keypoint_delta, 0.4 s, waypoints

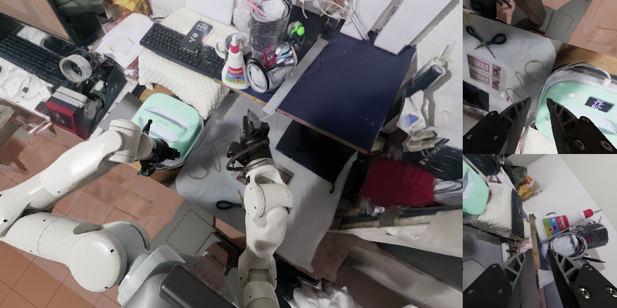R 51 594 297, -17 19 97, 31 -92 24, 29. L -208 778 244, 24 96 17, -95 19 25, 28. Camera 966, 0 95 30, 100 0 0

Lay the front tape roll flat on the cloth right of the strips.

R462508540585495507571498497 L500500500496501501504499499
